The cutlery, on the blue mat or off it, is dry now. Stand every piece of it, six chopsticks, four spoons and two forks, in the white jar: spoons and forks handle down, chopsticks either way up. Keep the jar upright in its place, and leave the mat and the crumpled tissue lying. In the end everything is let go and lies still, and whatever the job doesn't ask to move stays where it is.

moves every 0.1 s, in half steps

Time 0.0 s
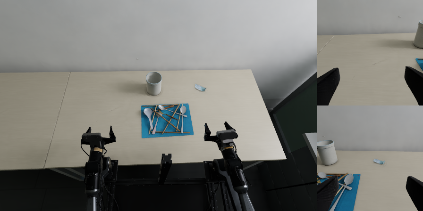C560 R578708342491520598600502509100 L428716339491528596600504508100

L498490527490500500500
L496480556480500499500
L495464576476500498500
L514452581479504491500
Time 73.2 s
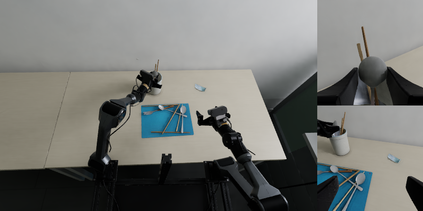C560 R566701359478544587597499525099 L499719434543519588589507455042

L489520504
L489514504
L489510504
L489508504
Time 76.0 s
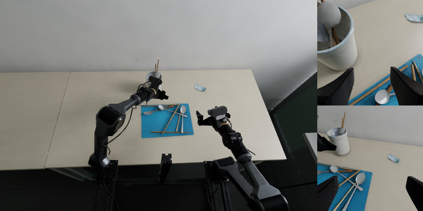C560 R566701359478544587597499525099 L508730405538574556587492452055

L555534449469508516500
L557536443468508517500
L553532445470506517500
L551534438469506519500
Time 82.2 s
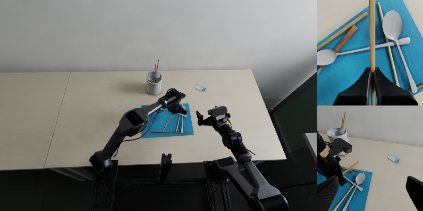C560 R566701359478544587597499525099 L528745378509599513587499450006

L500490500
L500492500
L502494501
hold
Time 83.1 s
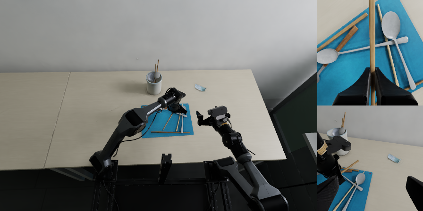C560 R566701359478544587597499525099 L528741378511598515586498449006

L492416551529500467495
L487420575536496462495
L478430590538492464495
L471438592536492465495
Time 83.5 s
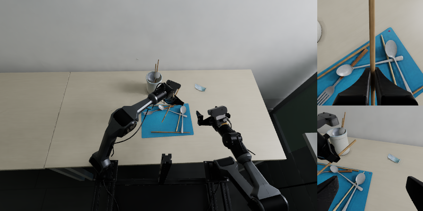C560 R566701359478544587597499525099 L525727389528590533586492450006

L465436590537492468495
L460432586538490469495
L454426584541488469495
L450422580541488469495
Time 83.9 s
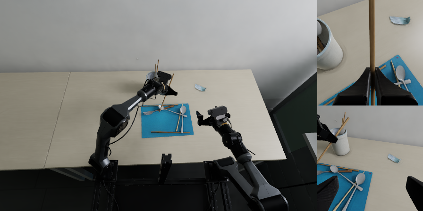C560 R566701359478544587597499525099 L517716403539576552587488453006

L442420577543488473495
L439418571544488474495
L437418567543488476495
L435418563545488477495
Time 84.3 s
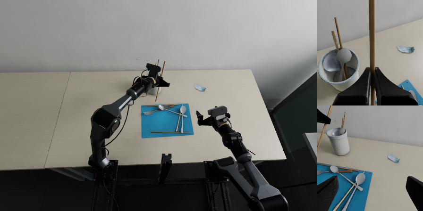C560 R566701359478544587597499525099 L507703414544556570589487455006

L435420558546488478495
L436420553548486480495
L444426555549488481495
L451430556548488482495
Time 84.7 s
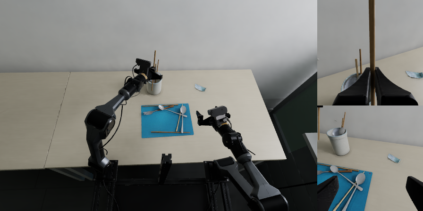C560 R566701359478544587597499525099 L497691423543532584590488459006

L482454566548492485495
L507480576549496488495
L516502560534498490495
L513536541519500492495
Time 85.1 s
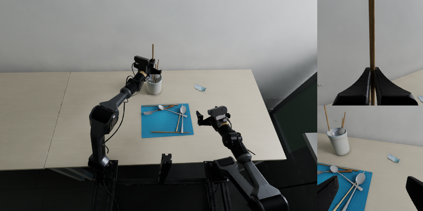C560 R566701359478544587597499525099 L497688433542511590591493458006

L510558529512500495495
L511568525509500495495
L509582515505500497495
L503592505
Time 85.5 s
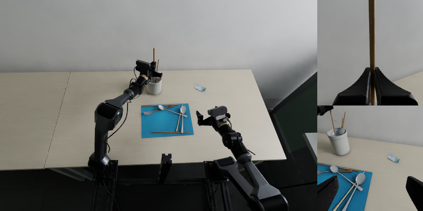C560 R566701359478544587597499525099 L498696437542507590591493458006

L500590500
L500568497
L500556497
L501548496
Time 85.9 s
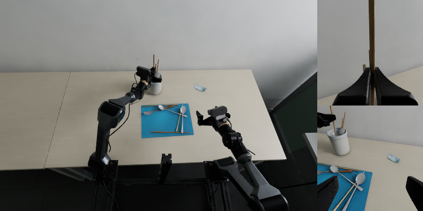C560 R566701359478544587597499525099 L498709436542507590591493458006

L501546496
L501546496
L501540496
L501534496
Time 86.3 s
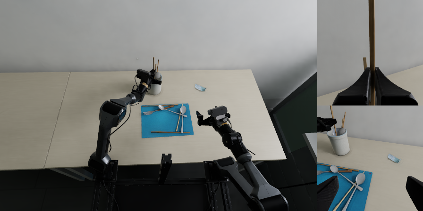C560 R566701359478544587597499525099 L498713436542505591591493458006

L501538496
L501544496
L501550496
L501554496
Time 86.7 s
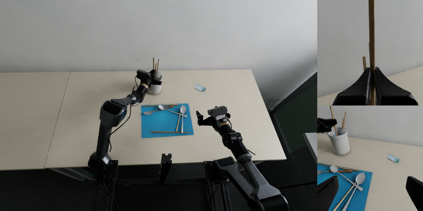C560 R566701359478544587597499525099 L498714436542503591591493458006

L501550496
L501542496
L500534497
L500528497
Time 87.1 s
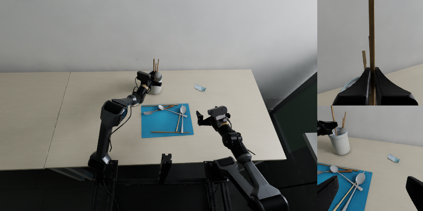C560 R566701359478544587597499525099 L498717436542504591591493458006

L498526496
L498524496
L500516497
hold
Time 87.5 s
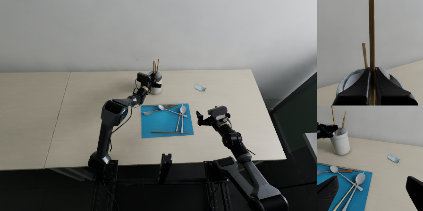C560 R566701359478544587597499525099 L498721436542507590591493458006

L501496498
L501494498
hold
hold
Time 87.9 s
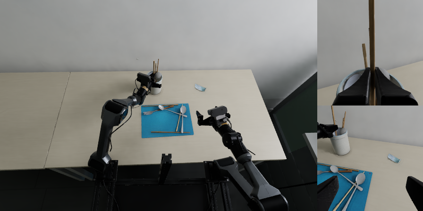C560 R566701359478544587597499525099 L498720436542506590591493458006

R500500500500500500460 L500498500500500500514
R500500500500500500460 L500496500500500500514
R500500500500500500470 L496492486500500500510
R500500500500500500490 L490490474
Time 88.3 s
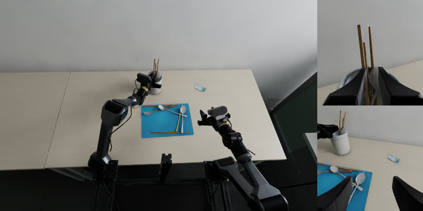C560 R566701359478544587597499525057 L497721434542507590591493458018

R493506518486502504500 L480482455
R488514537472504506500 L473476444500500500500
R483520546464506506500 L466478434496500502500
R483524543465506505500 L463482428493500502500
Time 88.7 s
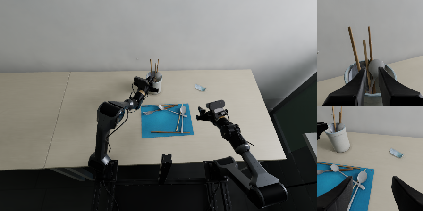C560 R564702365478554581597505522056 L493719424542509590591493458018

R485524534468504505500 L465486432492500504500
R485526534468504505500 L461488431485500509500
R482530534466504503500 L456490430478498511500
R483528530469504503500 L460496439476498514500
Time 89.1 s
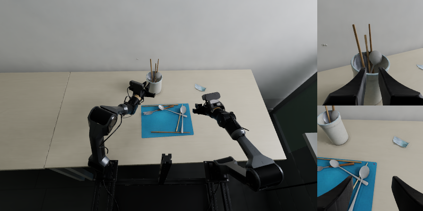C560 R562707371479568570598511518056 L487716412542518589591493459018

R482534532468506505500 L457506436470498517500
R479540535465506505500 L452512432466498519500
R480534528471504504500 L458512444472498516500
R480536525471504504500 L455512442472498516500
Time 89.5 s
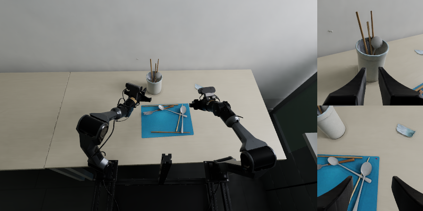C560 R559713377480578559598515514056 L481716402539534585592494460018

R477540525468504505500 L452512435470498517500
R478540523468504505500 L455512435470498517500
R478542521468504505500 L455508432475498515500
R476544519469506506500 L453502428476498514500
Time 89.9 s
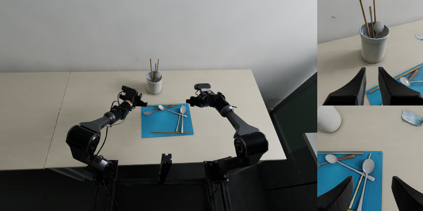C560 R556719382480587546598518509056 L475715391536548580592495461018

R476546519469506506500 L450498425477498512500
R476550517468506505500 L450492425484496510500
R476552517468504505500 L450486425488496508500
R476552514468504505500 L453482428494498508500
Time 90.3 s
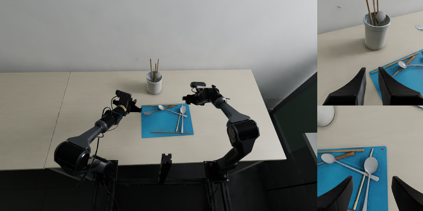C560 R553726386479592533598521503056 L469713380533554577593496463018

R477554509468504505500 L455476429501498506500
R478556508469506503500 L455470432506498502500
R479554506469506503500 L458470437509496502500
R483538502477504502500 L470480457506498502500
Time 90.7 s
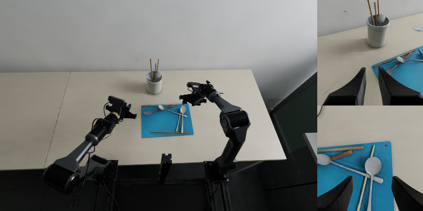C560 R550737389479596517597522496056 L462706368533550580593497463018

R488534495480504502500 L474486466506498502500
R492532494482504500500 L475490467507498501500
R492532494483504499500 L475490467507498501500
R492530494484504500500 L479492472506498502500
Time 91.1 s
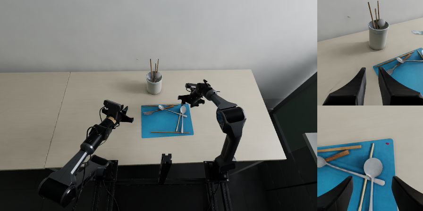C560 R549742389479597510597521492056 L459703363533545583593499464018

R494524492487502500500 L482494478504498501500
R495518493489502501500 L484496482
R494516492489502501500 L486498483502498501500
R495514493490502500500 L487500484
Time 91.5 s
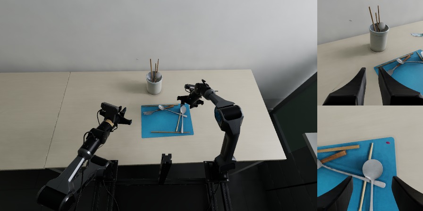C560 R548745389480598507597521491056 L458701360533542585593500464018

R495514493490502500500 L487500484502498501500
R496514492492502501500 L489500485
R496508492493502502500 L490502490
R496504492 L491504495
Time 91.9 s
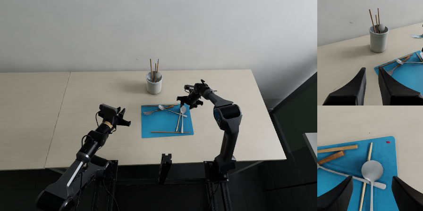C560 R548747389480598504597520489056 L457700358533540586593500464018

R498502493 L493508496
R498502493 L494508498
R498500493 L494508498
R498500493 L494506498
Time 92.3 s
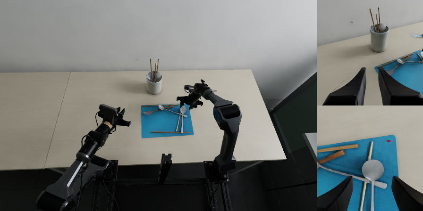C560 R548748389479598503597521489056 L456700358532540586593500464018

R499500494 L496506499
hold
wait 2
R498516496
R495530493
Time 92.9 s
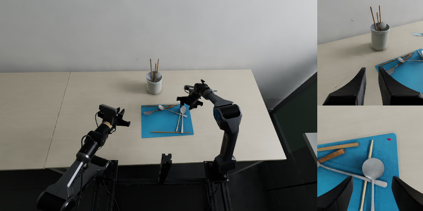C560 R548748388479598502597521488056 L456701358532541585594500465018

R495536491498500499500
R492538494
R491532498
R493528502
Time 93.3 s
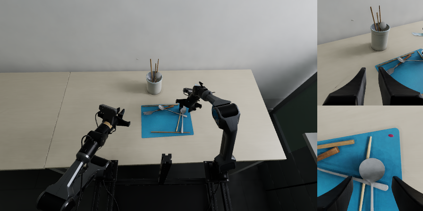C560 R547753387479598500597520488056 L456701358532541585594500465018

R493524502
R495524503
R494524501
R494524501
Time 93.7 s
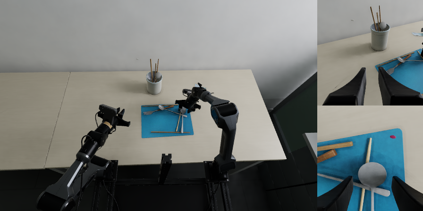C560 R546756387479598500597520487056 L456701358532541585594500465018

R496518499
R497512500
R499508502
R499506502
R499506502
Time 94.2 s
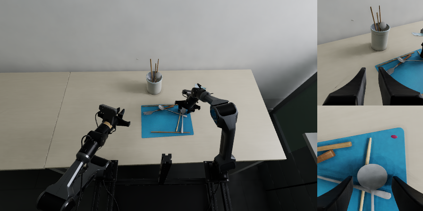C560 R546757387479598500597520487056 L456701358532541585594500465018

R499504502
R498504499
R498504499
hold
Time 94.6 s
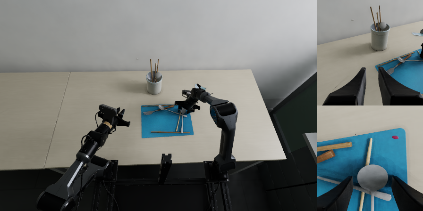C560 R546758387480598501597520488056 L456701358532541585594500465018

hold
R500500500500500500460
R500500500500500500460
R500498500500500500460
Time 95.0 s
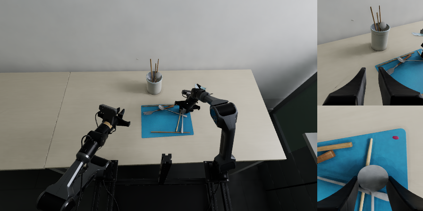C560 R546758387480598501597520488040 L456701358532541585594500465018

R500498500500500500460
R500480500500500500460
R500460500500500500460
R501418498
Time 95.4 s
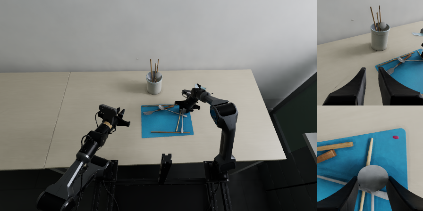C560 R545756387479598501597521488040 L456701358532541585594500465018

R500380503
R500400503
R502440501
R504476498
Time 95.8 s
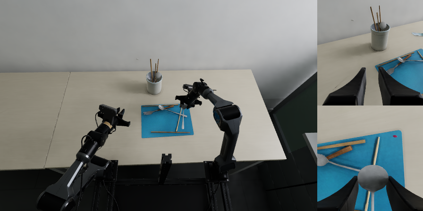C560 R545744388478598502597522488040 L456701358532541585594500465018

R504486498
R503486500
R503486503
R503488503
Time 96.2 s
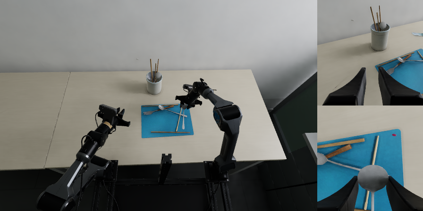C560 R545743387479598501597521488040 L456701358532541585594500465018

R500490503
R502494501
hold
hold
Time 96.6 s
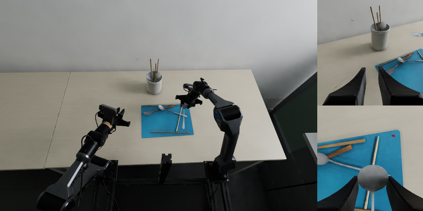C560 R545742387479598502597521488040 L456701358532541585594500465018

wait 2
R494466511514496501490
R489432522529492506490
R474418544540488505490
R463422560544484503490
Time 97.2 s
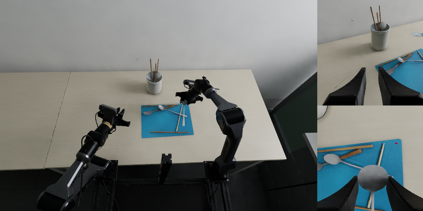C560 R543732391477596514597524495040 L456701358532541585594500465018

R452430574547482502490
R446430582548482501490
R441424581550482502490
R437422580550482502490
